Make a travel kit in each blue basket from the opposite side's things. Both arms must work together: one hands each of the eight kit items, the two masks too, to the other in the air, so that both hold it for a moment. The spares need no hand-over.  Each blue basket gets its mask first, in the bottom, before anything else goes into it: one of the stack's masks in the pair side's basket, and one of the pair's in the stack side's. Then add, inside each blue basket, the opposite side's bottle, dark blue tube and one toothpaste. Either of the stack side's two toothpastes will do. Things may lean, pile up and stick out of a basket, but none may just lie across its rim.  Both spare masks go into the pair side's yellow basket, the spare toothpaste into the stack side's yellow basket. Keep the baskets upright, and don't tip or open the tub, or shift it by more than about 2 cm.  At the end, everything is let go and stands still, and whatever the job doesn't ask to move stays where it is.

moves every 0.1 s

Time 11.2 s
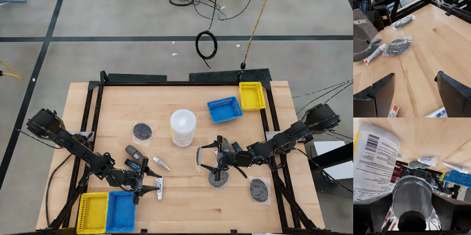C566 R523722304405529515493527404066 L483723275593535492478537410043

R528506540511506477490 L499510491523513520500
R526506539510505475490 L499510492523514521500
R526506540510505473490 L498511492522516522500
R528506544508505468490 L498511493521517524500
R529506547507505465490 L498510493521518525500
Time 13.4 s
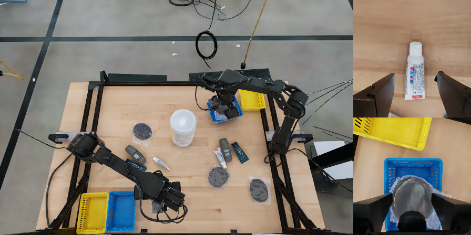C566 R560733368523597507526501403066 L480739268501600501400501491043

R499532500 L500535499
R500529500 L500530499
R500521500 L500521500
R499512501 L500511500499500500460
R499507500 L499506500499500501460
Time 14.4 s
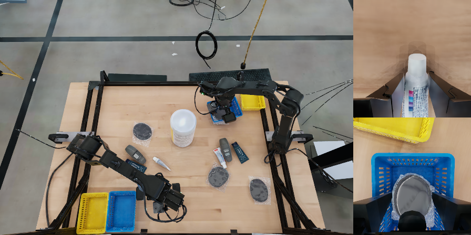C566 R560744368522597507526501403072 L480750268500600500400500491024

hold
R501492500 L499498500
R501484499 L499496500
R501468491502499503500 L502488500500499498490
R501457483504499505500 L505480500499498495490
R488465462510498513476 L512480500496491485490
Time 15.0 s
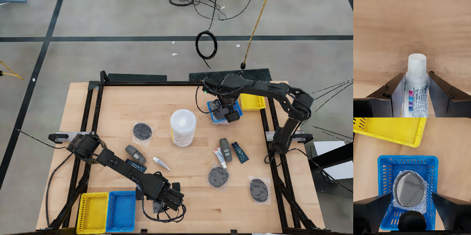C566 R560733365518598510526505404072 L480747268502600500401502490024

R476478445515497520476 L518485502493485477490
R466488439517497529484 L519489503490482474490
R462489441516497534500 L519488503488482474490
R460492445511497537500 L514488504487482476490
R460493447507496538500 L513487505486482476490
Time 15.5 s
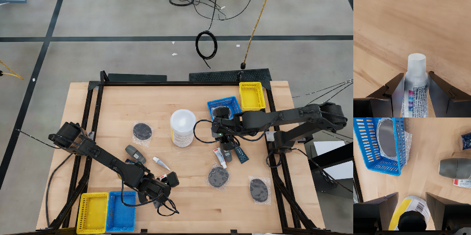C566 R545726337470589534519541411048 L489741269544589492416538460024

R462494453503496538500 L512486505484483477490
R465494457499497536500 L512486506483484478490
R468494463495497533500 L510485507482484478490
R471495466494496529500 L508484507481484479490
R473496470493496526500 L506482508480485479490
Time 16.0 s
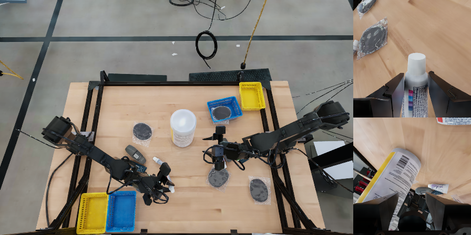C566 R527723316422556529498544410048 L495734272578562490451549428024

R474496470491495525500 L505482509479486480490
R474496471490494523500 L502482510478488480490
R475496471489494522500 L500480510477489481490
R472497468487494522500 L496480512477489482490
R470497465485493522500 L494478513476489481490
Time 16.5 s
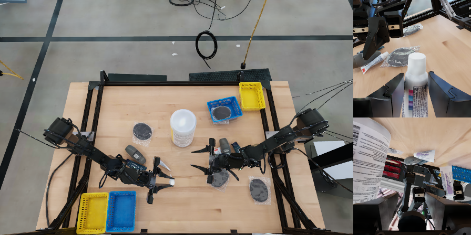C566 R513722299403521511493521402048 L496723277597524494487526404024

R467496462484492520500 L492476515476491482490
R465496459484492519500 L490476516478493484490
R473497468489495513500 L492480513484495489490
R483498479493497508500 L495485509490497493490
R492499491497498504500 L498491505496499496490
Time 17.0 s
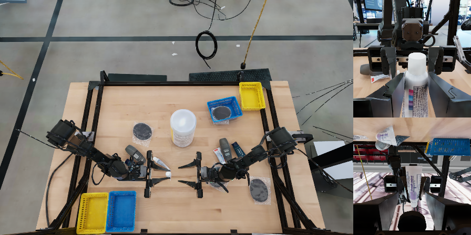C566 R500721284400500500500501400048 L494714282600502501501500400024

R497500497 L500497502
hold
hold
hold
hold
R496500499
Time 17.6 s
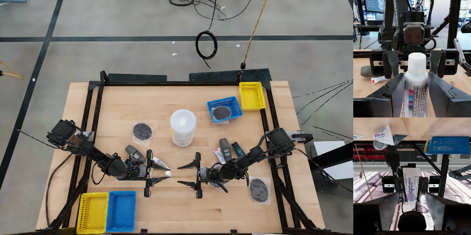C566 R499721283400498500500499400048 L494713283600500501501500400024

R491500500
R484500500
R479500500
R481500500
R486500501
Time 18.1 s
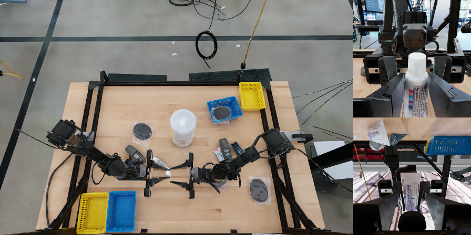C566 R492721283400498500500499400048 L494713283600500501501500400024

R492500501500500500460
R495499500500500500460
R498499500500500500465
R499499499500500500472
R499500500500500500472
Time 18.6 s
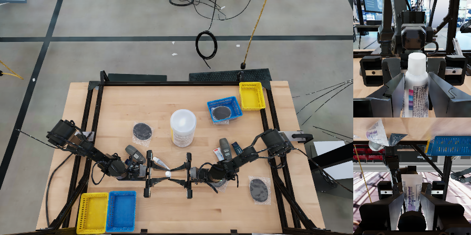C566 R490721283400499500500499400029 L493713283600500500500500400024

R499500500500500500472
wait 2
L500500501499500500524
R499499500 L500499501499500500524
R507500500 L493499501500499500520
R516500500 L485501500
R535498506503502497490 L482510507505502507500
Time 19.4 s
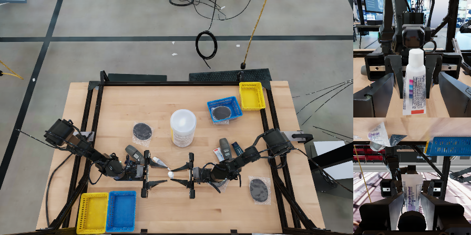C566 R495721284400499500500500400029 L490712283600501500500500400046

R549496513506503494490 L482518515510503513500
R554497529511505489490 L481518516512504516492
R552497541514506485490 L480517511513504518492
R545499548515507482490 L482511509511504517495
R538501547515507481490 L482511508511504518500
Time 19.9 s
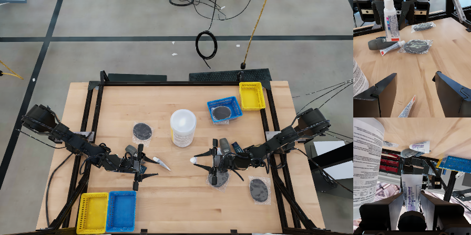C566 R519719301403520510494521402029 L480720289595530497491517402039

R532503545514506480490 L483509507510504517500
R529505542512505480490 L483508506509504518500
R527506541511504478490 L482509507509504519500
R526506542510504476490 L481509507509504520500
R526507546509504472490 L480510507509504523500
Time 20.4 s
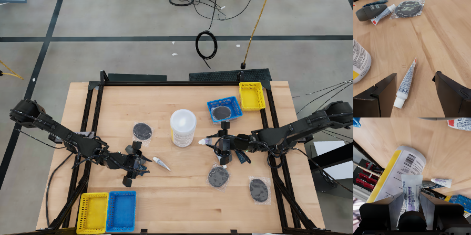C566 R532721323419552525499543410029 L471725292580560497477526406039

R528509549507503469490 L479510508508504525500
R530512554502502464490 L475510508507505528500
R532513558498502461490 L473511508507505530500
R533514560491502462490 L469513509506504533500
R534515561486501464490 L467513510504503535500
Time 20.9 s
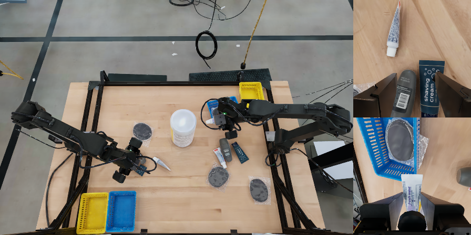C566 R547727351466591524522532408029 L457730296539592501459518411039

R532514558481501471490 L465513512502502533500
R529513554480501477490 L463514511501501531500
R521509539486501486490 L471511509501500521500
R513504524491500493490 L480507507500500513500
R505502509496500497490 L490504503500500506500
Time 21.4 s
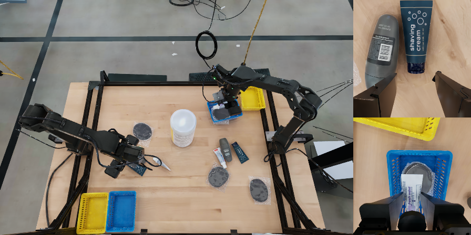C566 R558732370495600500526501403029 L443734301501600501454501411039

R502501503 L496502502
hold
hold
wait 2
R500507501 L500508500
R500514501 L500516500
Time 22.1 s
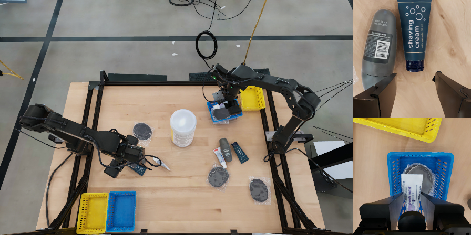C566 R558734371496600499526500403029 L443736301500600500454500411039

R499524501 L500528500
R499531500 L500534499
R499527500 L500529500
R500520501 L500521500
R499511501 L500511500499500500462
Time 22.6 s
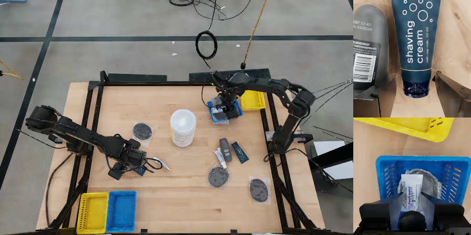C566 R558745371496600499526500403029 L443748301500600501454500411033

R499507500 L499507500500500501462
R499502500500501501514 L500503500500500500473
R500501500500501500510 L499502500500500500473
R501501500500500500508 L498502500500500500473
L499502501
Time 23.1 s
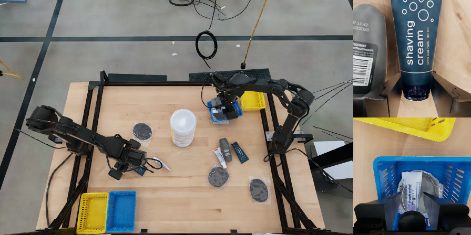C566 R558746371495600499525501403038 L443749301500600500454500411028

L499502501
L499501501
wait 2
R499491499 L499499500
R500484499 L499496500
R501465496503500502500 L502485499500500498490
R503452491505500503500 L506474499500500495490
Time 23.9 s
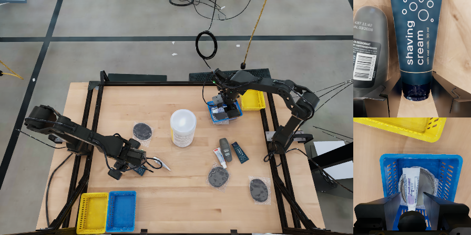C566 R558740370494600500526502403038 L443747300501600500454500411028

R493454469513499512519 L523469496499500482490
R483464449520498520519 L538469494499499470490
R473475439520498530512 L542473491498498465490
R467476441517498535500 L539476491496497464490
R463480443510499539500 L534480491494496466490
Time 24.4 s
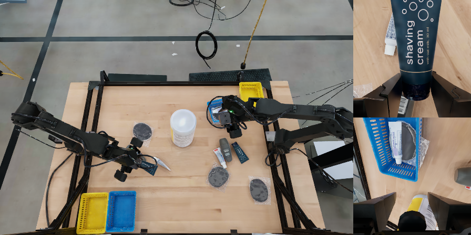C566 R547721345451583528518541411056 L461733297551586498462521410028

R462481443504498540500 L532481490493495467490
R463482448497498538500 L528483490492495470490
R465483451493496535500 L524485491492495473490
R466485455490496531500 L522486492491495476490
R467488456489495528500 L520486492491495478490
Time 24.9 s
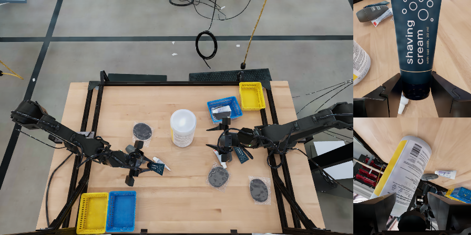C566 R529713320411541520497539408056 L475725292586551496481523404028

R466488457487495525500 L519486492490495479490
R466488456485494523500 L518487491490496480490
R461487452483494521500 L518487489490496481490
R457486449482493520500 L518486488489496481490
R458486450485494517500 L520484486488496482490
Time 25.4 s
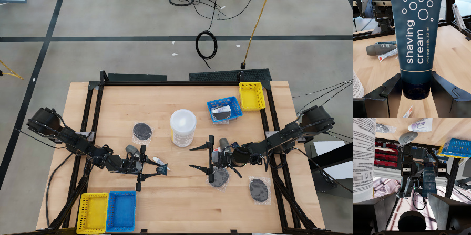C566 R512708298401511506496513401056 L484719288597522497494513401028

R462487453487495513500 L522482485488495482490
R473492466491497507500 L520484487490497486490
R483495479495498504500 L515489491493498491490
R493498491 L508495496497499496490
R498499496 L502498499
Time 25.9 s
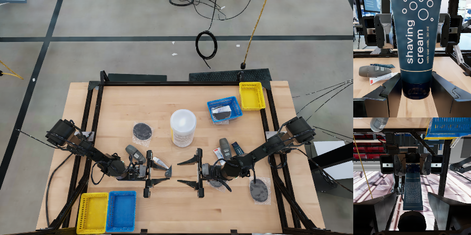C566 R500704283400498500500499400056 L493713282600501500500499400028

hold
hold
hold
R495500500
R490500500
R484500500
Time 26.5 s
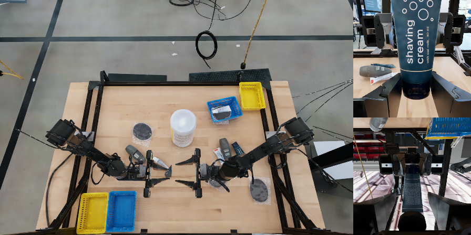C566 R497704283400498500500499400056 L493713283600501500500499400028

R479500499
R481499500
R486500500
R492500500500500500460
R495500500500500500460
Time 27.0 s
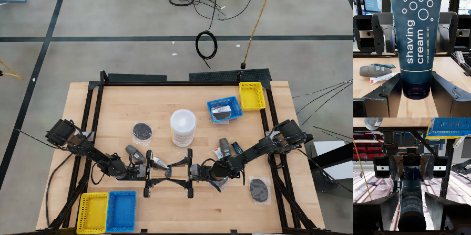C566 R490704283400498500500499400040 L493713283600501500500499400028

R498501500500500500460
R499500499500500500466
R499500500500500500466
R500500500500500500466
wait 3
L500501500500500500524
L500500500500500500524
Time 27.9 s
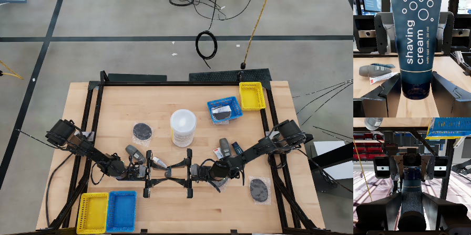C566 R490704283400499500500499400035 L493713283600501500500499400038

R508500500 L492500500500500500521
R516501500 L484502500
R532500512503501497490 L483510512508501507500
R544498526507503493490 L486515523515501514500
R549503542512505487490 L486517525519501519512
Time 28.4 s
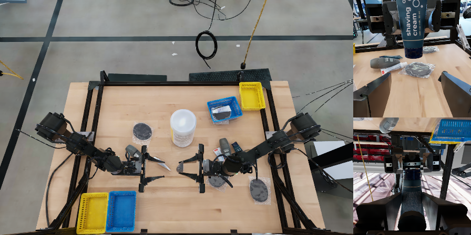C566 R503704290400505503498506400035 L487716288599512500499511401053

R548508551515506483490 L483517521519502521512
R543512553517507479490 L483512517517503520508
R540515551517507476490 L482512515516503520500
R536515548515506474490 L482510513515504521500
R534516547513505472490 L481510513514504522500
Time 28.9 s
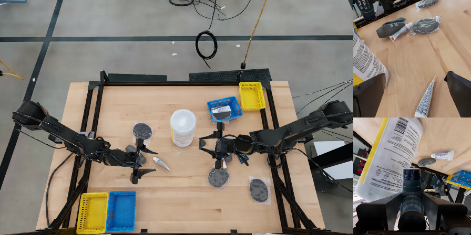C566 R524709316410540519496535406035 L478722297588547504485535407063

R534518547511504468490 L480511513513505525500
R535519548509504465490 L478511513513505527500
R536521549504503462490 L475512515511506531500
R537523550500503460490 L471513516510507534500
R539525551493502460490 L468513518506507536500
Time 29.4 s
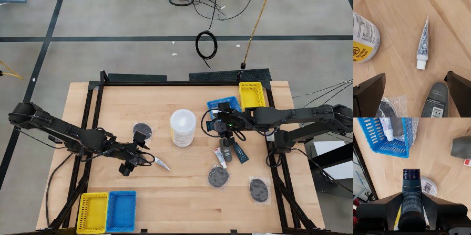C566 R541719341452583528516539409035 L465727304554584507457535417063

R539524552488501461490 L465514519504507539500
R538523550483501467490 L462514521500506537500
R536521548481502473490 L460514520497506534500
R526515535485501483490 L469512516496503524500
R516509522490501491490 L479508511497502515500
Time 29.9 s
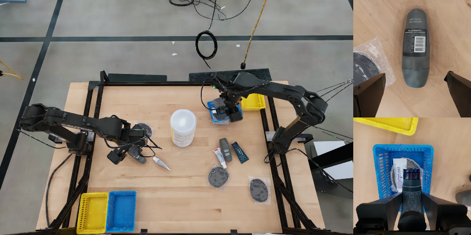C566 R558729362497600503526504403035 L447732313504600501439503421063

R506504509496500496490 L490505505499501507500
R502501503 L497502502
hold
hold
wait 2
R500507500 L500508499
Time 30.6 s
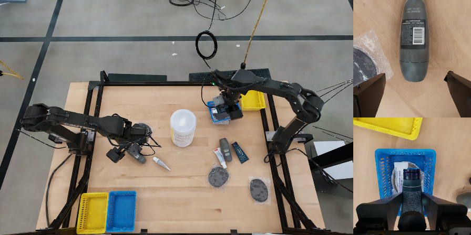C566 R559730364499600501526501403035 L446733314500600501439500421063

R501514501 L500515499500501500500
R500524501 L500526499
R499529501 L501532500
R499525500 L501527500
R500519500 L500520500
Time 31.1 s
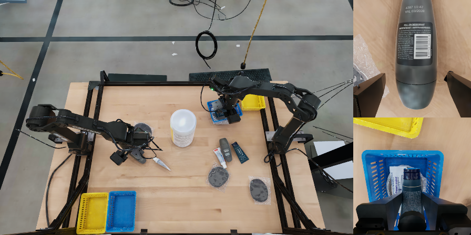C566 R559741364499600501526501403035 L446745314500600501438501421063

R500512500 L500511500499501500460
R500507500 L499507500499501501460
R500503500500501500514 L500503500500500500460
R499501501500500500510 L499502500500500500460
R499501500500500500509 L499501499500500500460
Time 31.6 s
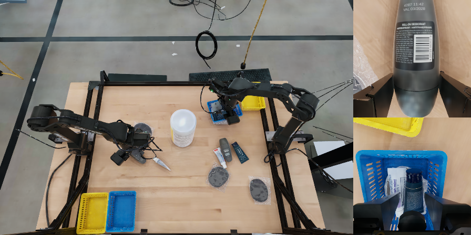C566 R559743364499600501525501403044 L446747314500600500438500422044

R499500501 L499501500500500500460
hold
hold
L499502500
L499502500
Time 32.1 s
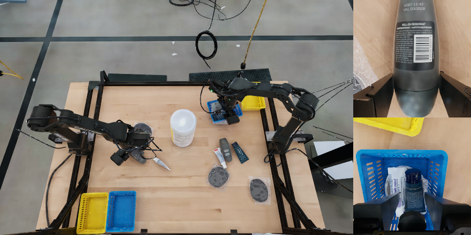C566 R559743364499600501525501403044 L446747314501600500438500422044

L499501500
L499501500
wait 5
R500491499 L499498500
R501483499 L499495500
R493467490506499505500 L508485498501500496490
R485456480511498511500 L515475496502499492490
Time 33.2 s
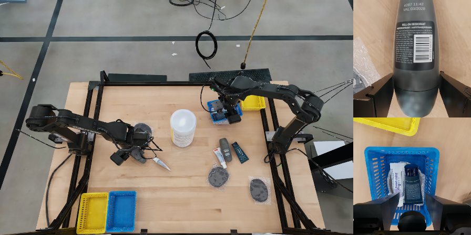C566 R557734361495600506527507404044 L448743313503600500438502422044

R471460463517498523517 L533472489503497478490
R462469451521498531517 L546474484503495466490
R459475446517498538511 L547478480500493461490
R461476447511498541500 L541479481497492461490
R463479449503498542500 L533480481493492463490
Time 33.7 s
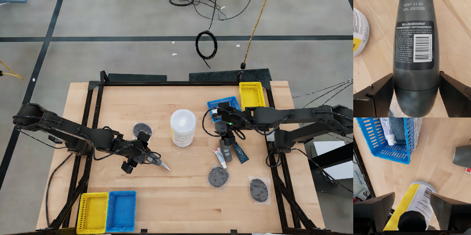C566 R539720338441576528514544411061 L469733306557582506458535417044

R464480450498497541500 L529481481490492465490
R466482453492497537500 L525483481488493468490
R468483453490496533500 L522483482487494471490
R469485454487495530500 L519483482486495474490
R469485453485494528500 L517484482485496476490
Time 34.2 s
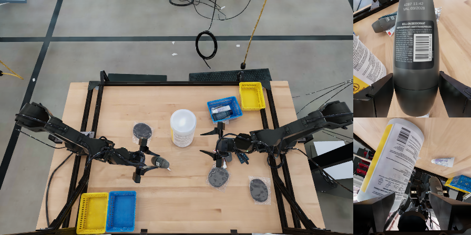C566 R524713316408536517496534406061 L481725298588547503485534407044

R466483450483494525500 L516484480483496477490
R463482444481493524500 L515483479482497477490
R462483445483493520500 L516481477481498478490
R464484448485494516500 L517479475481498479490
R474487463490497510500 L515483479485499485490
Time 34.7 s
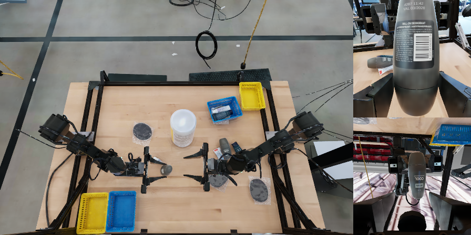C566 R505705287400501501499502400061 L491715285600507500499506400044

R484492476494498505500 L512488485489499490490
R493497490 L507493493495500495490
R498498496 L502498497
hold
hold
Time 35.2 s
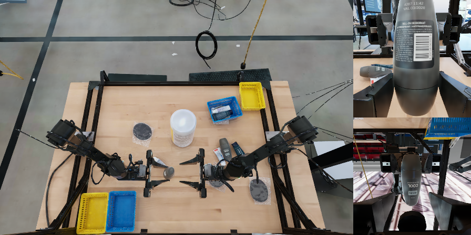C566 R502704283400499500500499400061 L493713283600500500500499400044

hold
R494500501
R488500501
R479499500
R474499500
R478500500
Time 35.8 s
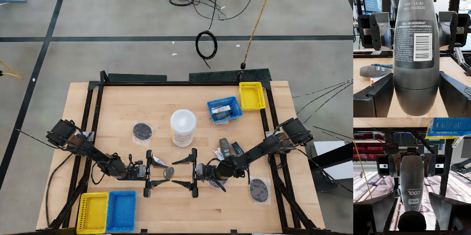C566 R493704283400499500500499400061 L493713283600500500500500400044

R484499499
R490499499501500501460
R494500499501500500460
R498500500500500500460
R499499500500500500460
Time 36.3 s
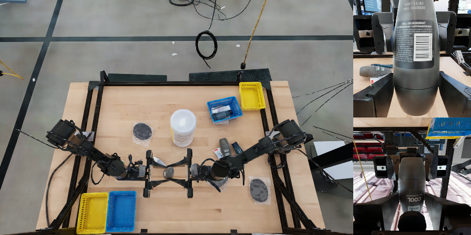C566 R490704283400499500500499400043 L493713283600500500500500400044

R500500500500500500460
R500499500500500501460
hold
hold
hold
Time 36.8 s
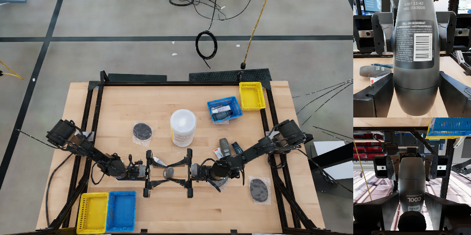C566 R490704283400498500500499400043 L493713283600500500500500400044

hold
L500499499500500500524
L500499500499500500524
R507499499 L493500500499500500521
R516500499 L485502500500500501505
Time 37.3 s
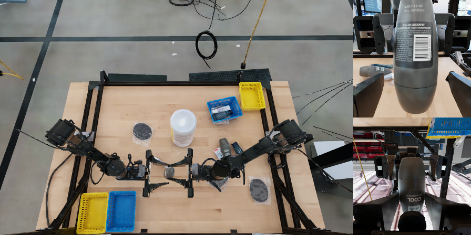C566 R491704283400498500500499400043 L492712283600500500500499400066

R534503505503501496490 L488507513508499506500
R548506513506503493490 L494512527515497511500
R553512528510505487490 L497514533520497516514
R551515540513506484490 L495515532522498519514
R544515548515507480490 L493512529521499520509
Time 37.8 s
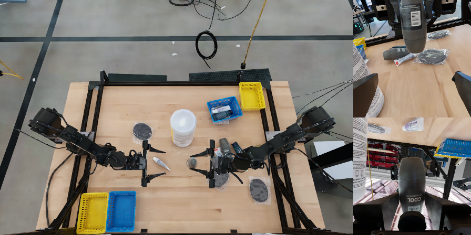C566 R514708296402516508495515401043 L488718296597523506500526403079

R538515548515507478490 L492512526520500520500
R532516547515507476490 L491511523518500521500
R530515545514506475490 L490511523516501522500
R528514546512505472490 L488510523515502523500
R527514546510505470490 L486511523514502525500
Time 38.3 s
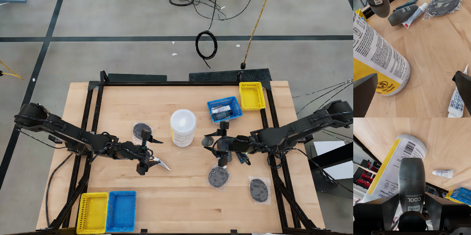C566 R529715320419552526497541409043 L483723308582555515484548414080

R527516549508505466490 L484512524512503528500
R528516551506505463490 L483512526511504530500
R528517551501504461490 L480513527507505532500
R528517551497503460490 L478514528505506534500
R528517551491502461490 L475514532500506535500
